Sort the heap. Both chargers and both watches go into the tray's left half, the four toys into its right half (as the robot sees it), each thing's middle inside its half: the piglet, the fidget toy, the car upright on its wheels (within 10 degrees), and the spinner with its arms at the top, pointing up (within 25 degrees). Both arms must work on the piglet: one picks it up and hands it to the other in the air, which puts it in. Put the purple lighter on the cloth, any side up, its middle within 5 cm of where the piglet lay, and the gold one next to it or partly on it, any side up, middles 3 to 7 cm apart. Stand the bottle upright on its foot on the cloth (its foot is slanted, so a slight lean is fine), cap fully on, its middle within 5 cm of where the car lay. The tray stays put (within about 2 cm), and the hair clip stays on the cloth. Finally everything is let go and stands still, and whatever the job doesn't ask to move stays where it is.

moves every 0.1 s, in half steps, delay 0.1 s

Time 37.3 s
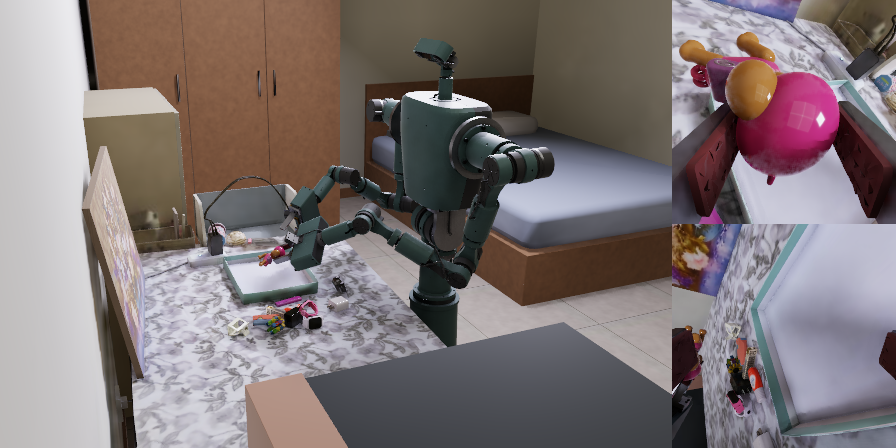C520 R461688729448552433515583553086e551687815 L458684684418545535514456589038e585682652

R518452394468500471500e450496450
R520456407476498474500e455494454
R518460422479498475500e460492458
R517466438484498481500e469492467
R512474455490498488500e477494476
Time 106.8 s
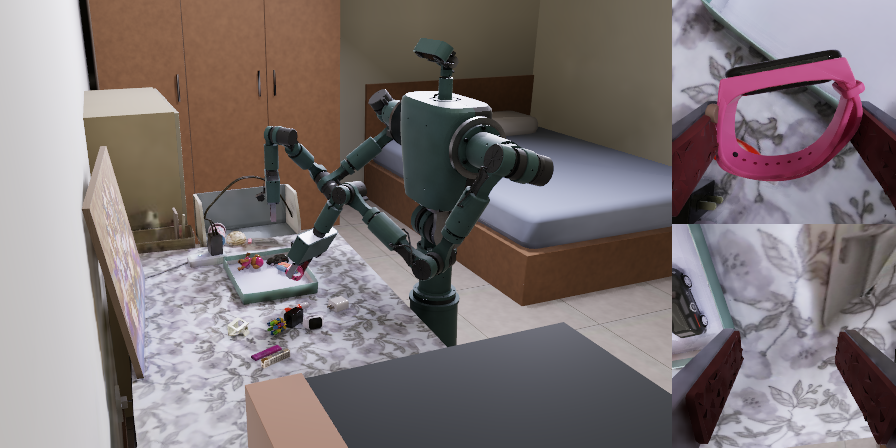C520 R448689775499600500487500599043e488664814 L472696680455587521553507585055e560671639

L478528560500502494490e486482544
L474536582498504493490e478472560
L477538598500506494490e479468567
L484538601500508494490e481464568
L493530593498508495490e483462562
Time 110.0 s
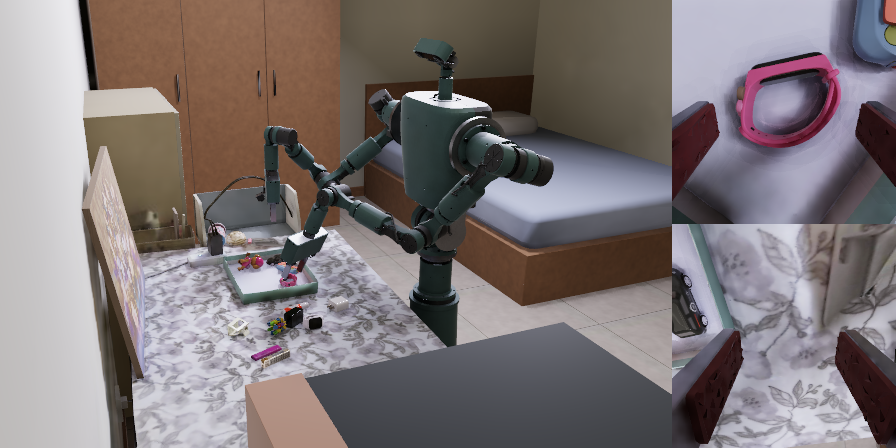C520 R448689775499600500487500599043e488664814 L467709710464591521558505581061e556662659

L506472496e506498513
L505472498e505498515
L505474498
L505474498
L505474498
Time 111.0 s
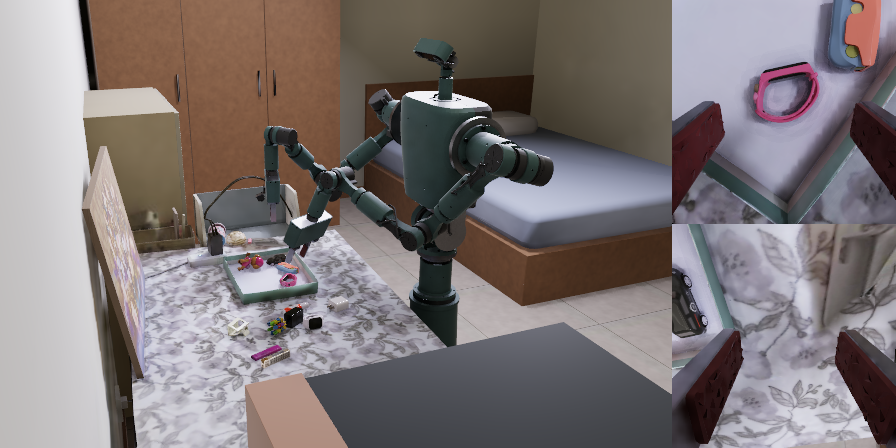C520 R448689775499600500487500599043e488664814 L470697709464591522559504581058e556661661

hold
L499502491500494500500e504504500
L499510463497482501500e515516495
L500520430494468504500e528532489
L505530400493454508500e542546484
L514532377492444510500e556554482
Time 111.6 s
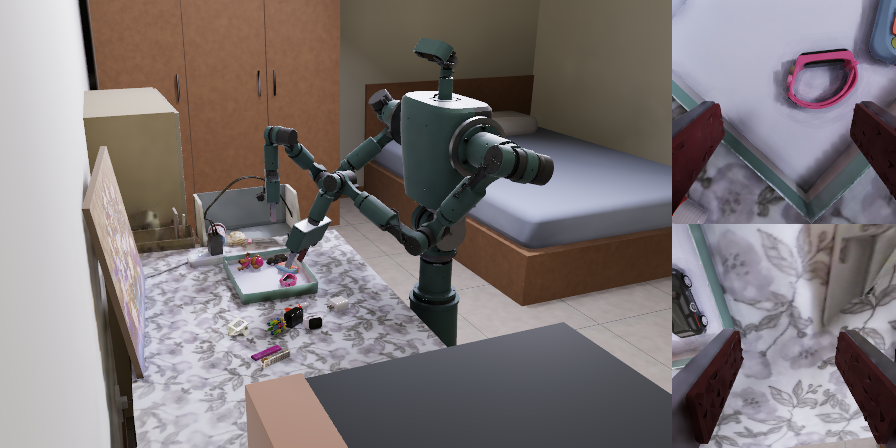C520 R448689775499600500487500599043e488664814 L469699698458590513544508590058e560665660

L530530362491438512500e564554483
L543524356493434514500e571554481
L555518358493436514500e573548482
L561510369492442516500e569540485
L561504388493450514500e562532487
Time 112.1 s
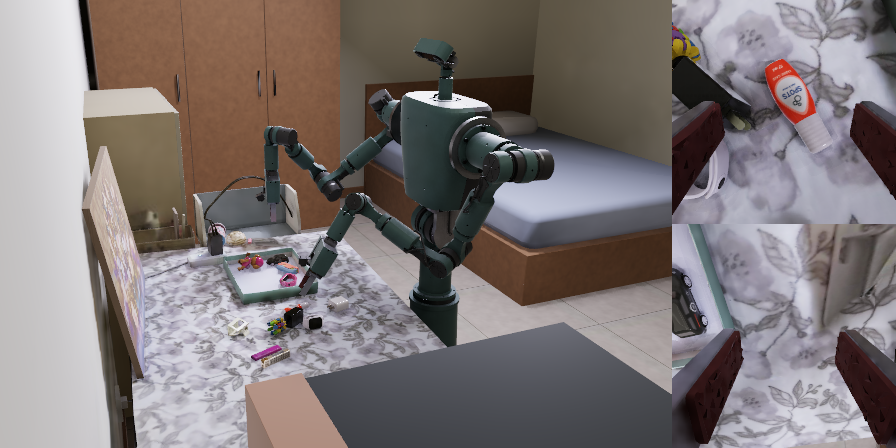C520 R448689775499600500487500599043e488664814 L478703662449583479486516598058e576678656

L552502417494462511500e548522490
L533500452497478508500e529512496
L513500481499490504500e513506499
L503500497
hold
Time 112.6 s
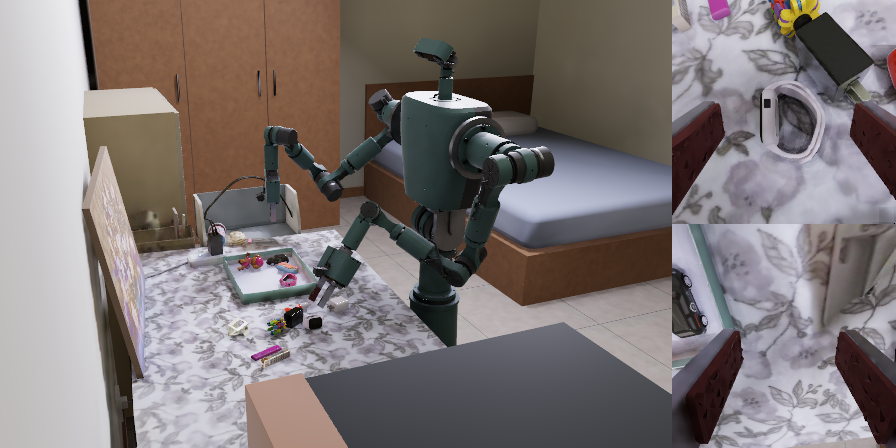C520 R448689775499600500487500599043e488664814 L487703647449578464462517591058e585682653

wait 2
L497512497
L495524496
L494528493
L493528495
L497516497
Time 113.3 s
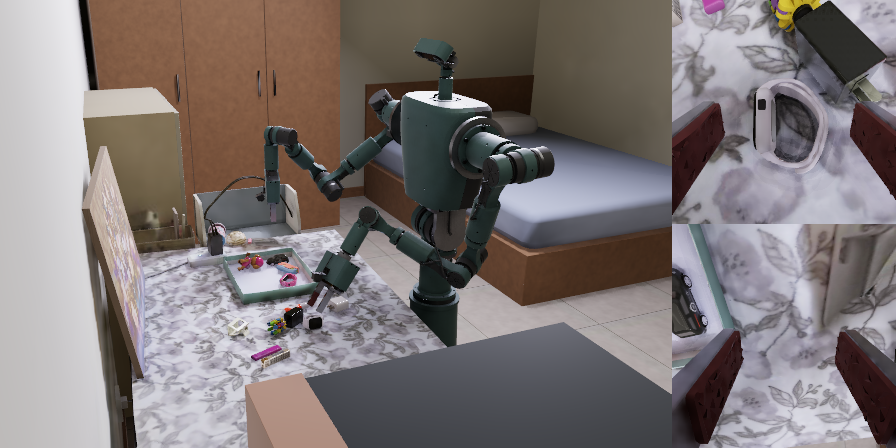C520 R448689775499600500487500599043e488664814 L486707646449578464461517591058e586683653

L497514497
L493522495500498500500e504500506
L491526495e503500503
L493528495
L496516499
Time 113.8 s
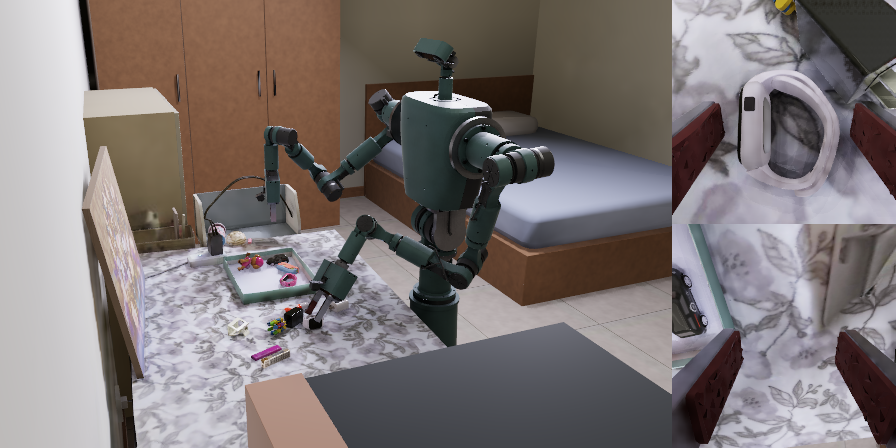C520 R448689775499600500487500599043e488664814 L484713645450578463461517590058e587683652

L499510497
L496510499
L498506499500500500472
L500502500500500500472
L500500500500500500483
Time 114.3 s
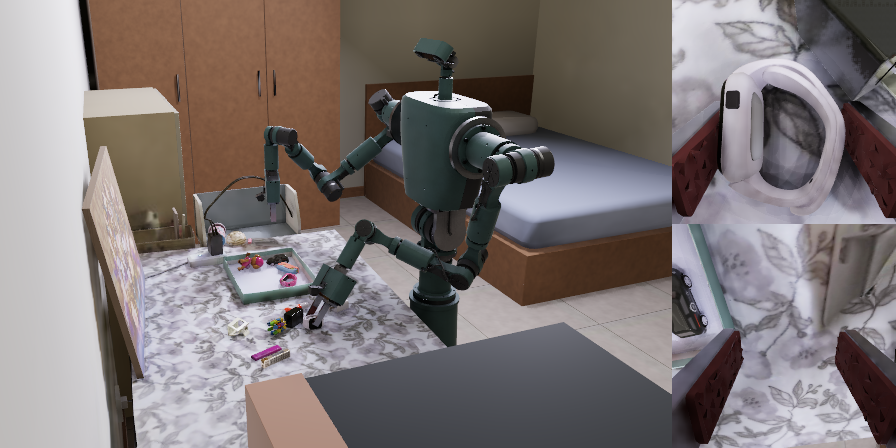C520 R448689775499600500487500599043e488664814 L484716645450579463461517590047e587683652

L500500500500500500484
L500500500500500500484
L500488500
L500476500
L500472500
L498472499
L498472499
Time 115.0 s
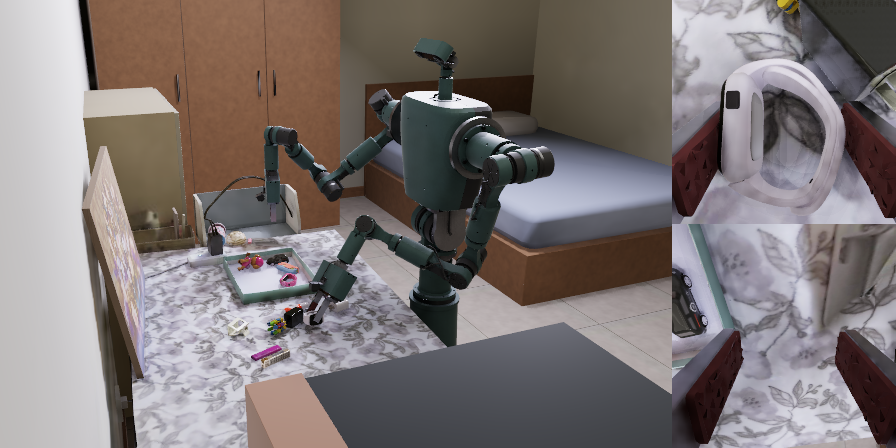C520 R448689775499600500487500599043e488664814 L484712644450579463461517590047e586683652

L500472500
L500470500
L500470500
L500472500
L500472500
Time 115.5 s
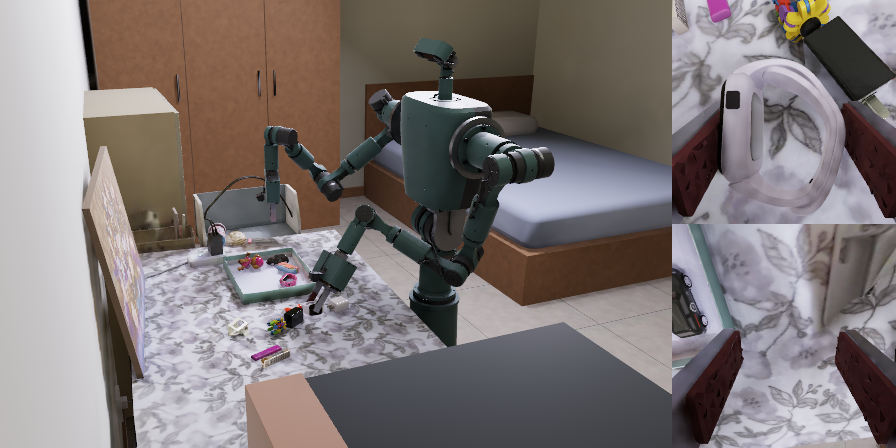C520 R448689775499600500487500599043e488664814 L484705644450579463461517590047e583682653

L498482499
L498494499
hold
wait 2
L490500511500506500490e494498500
L458502540499522497490e475490499
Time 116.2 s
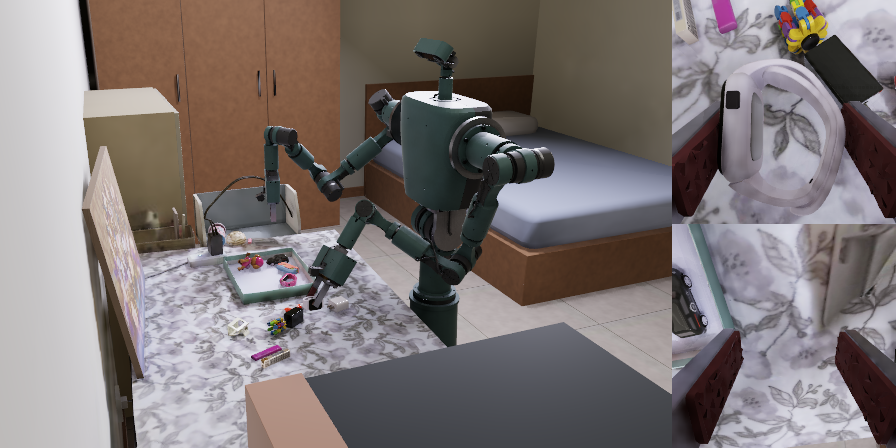C520 R448689775499600500487500599043e488664814 L484702645450579464461517591047e581680654

L420504577497544497490e451478499
L393500612499560497490e432466498
L385498632499568497490e420454498
L388494646499574497490e415444498
L403490647501572498490e416436501
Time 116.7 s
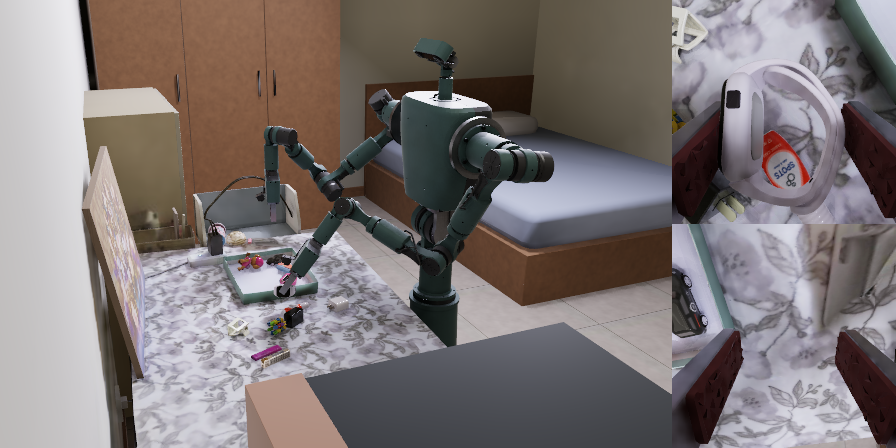C520 R448689775499600500487500599043e488664814 L461703671441580490510520597047e567673654

L420484641504566501490e423432501
L437480624506556502490e433434503
L454480600506544502490e445440503
L468480574505532504490e463454503
L483486541503518503490e480474501
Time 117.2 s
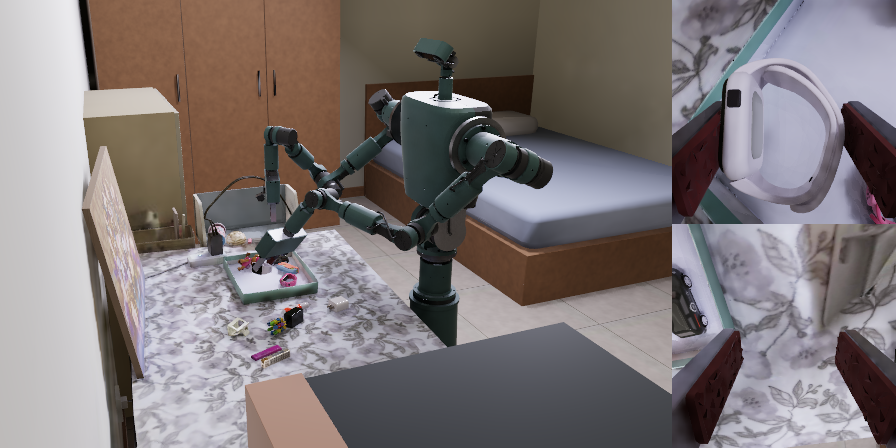C520 R448689775499600500487500599043e488664814 L444701703444580523558517580047e550658654

L493494514502506501490e492490499
L499498504
hold
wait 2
L500512500
L500524500
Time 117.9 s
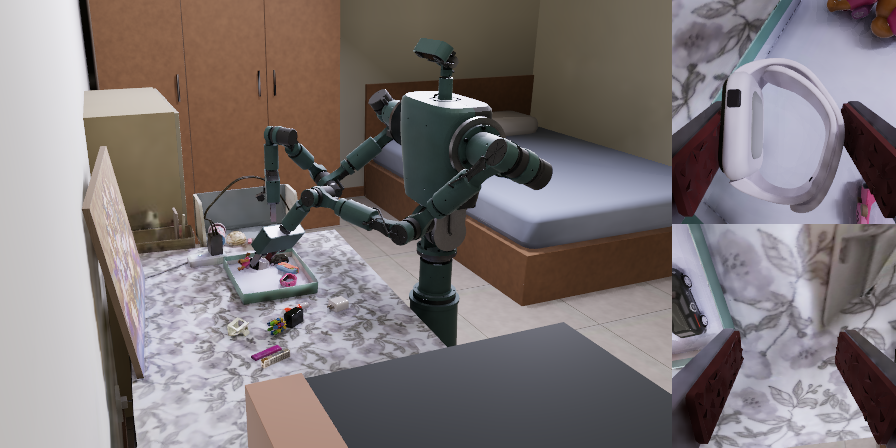C520 R448689775499600500487500599043e488664814 L442700707445579527562517577047e548654654

L501528498
L502528501
L502516501
L500518500
L500524500
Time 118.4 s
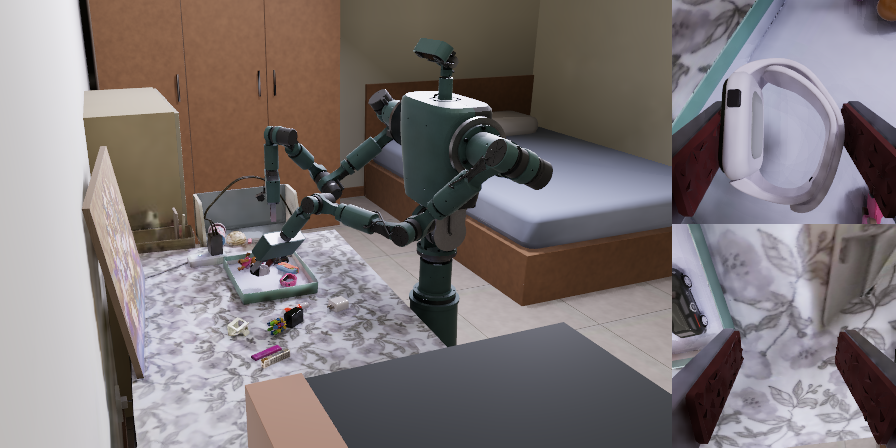C520 R448689775499600500487500599043e488664814 L443705707445579527562517577047e548655654

L500516500
L500516500
L500524500
L500516500
L500516500
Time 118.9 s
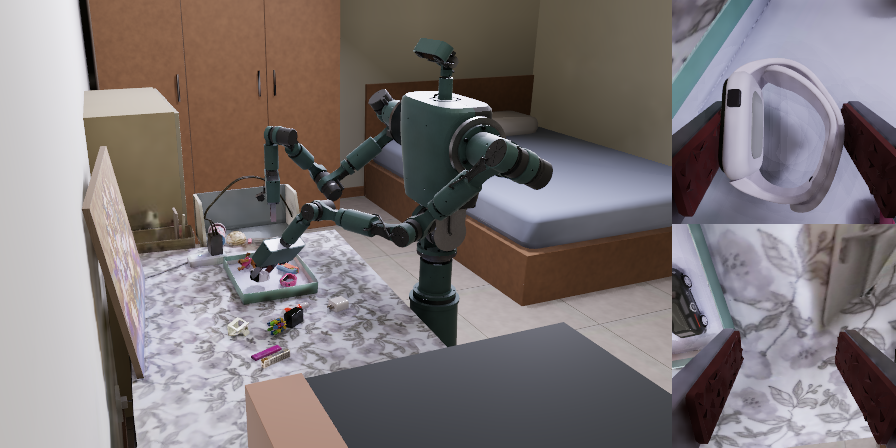C520 R448689775499600500487500599043e488664814 L443710707445579527562517577047e549656655

L500524500
L500518500
L500510500
L500510500
L500506500500500500514
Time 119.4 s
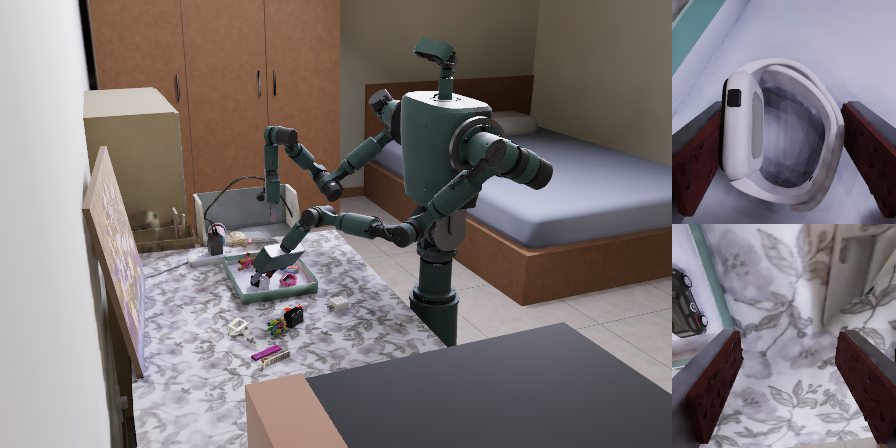C520 R448689775499600500487500599043e488664814 L442714707445579527562517577047e549656655

L500502500500500500514
L500500500500500500507
hold
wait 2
L503490497
L506478496
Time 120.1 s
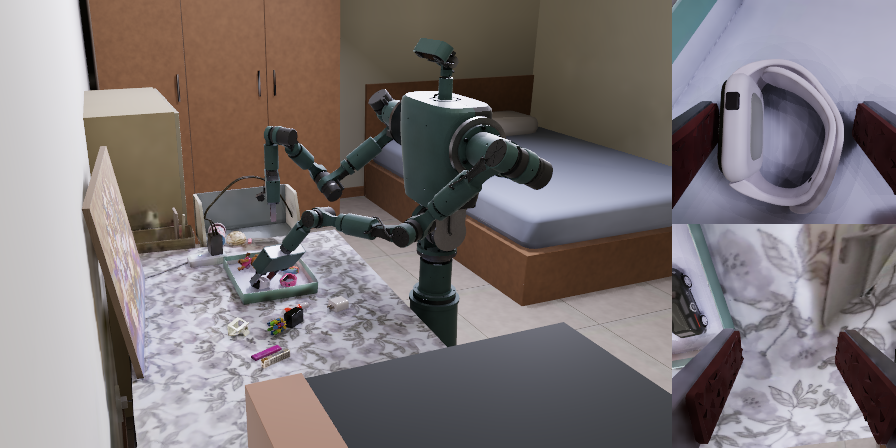C520 R448689775499600500487500599043e488664814 L443715707445579527562517577060e549656654

L508474496
L510476495
L510476495
L510474497
L508474496510488495500
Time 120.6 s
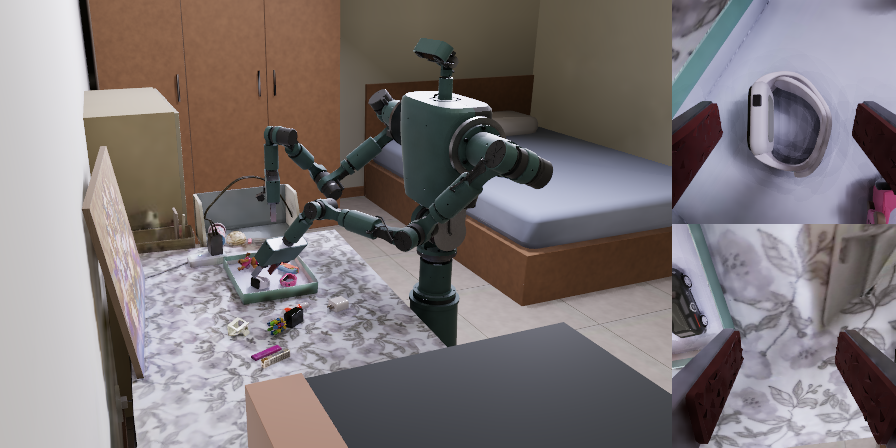C520 R448689775499600500487500599043e488664814 L445708706445579527561517577060e551658654

L508474495518474492500
L510476495521470491500
L510476497521470489500
L510474497516478491500
L507472498510486495500
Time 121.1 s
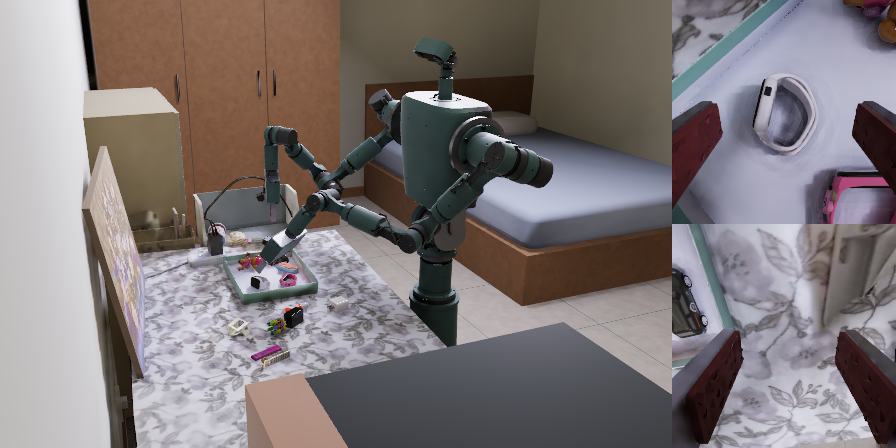C520 R448689775499600500487500599043e488664814 L447701704445579527543500590060e553660656

L508474496505492498500
L508474496
L510474497
L510474497
L508474496
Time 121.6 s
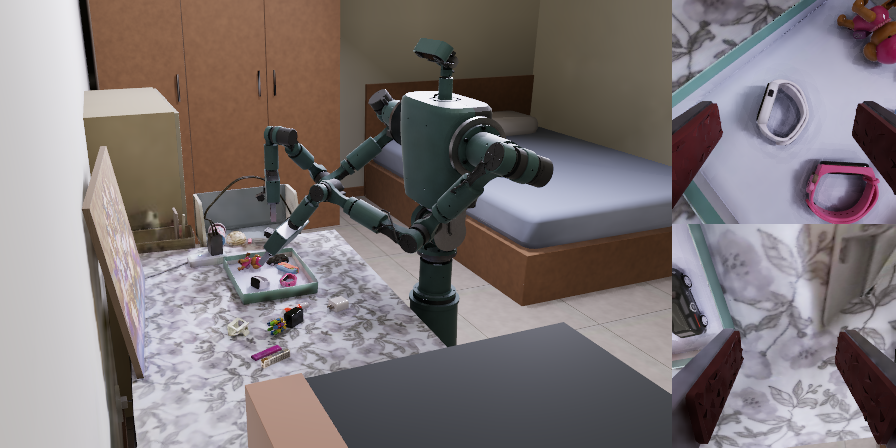C520 R448689775499600500487500599043e488664814 L449694703445579527538495592060e554660658

L508474496
L505484498
L503496499
hold
hold
